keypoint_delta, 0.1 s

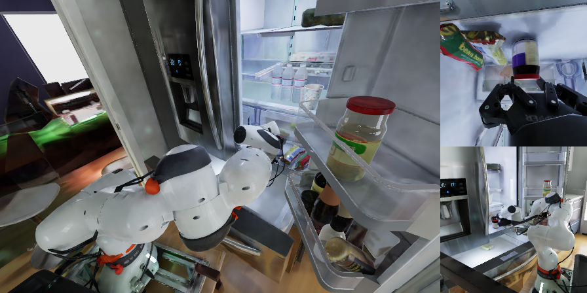R 258 511 781, 64 48 61, -69 0 73, 63. Camera 863, -5 57 82, 100 9 0

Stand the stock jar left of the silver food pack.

R499498499518501481483500519
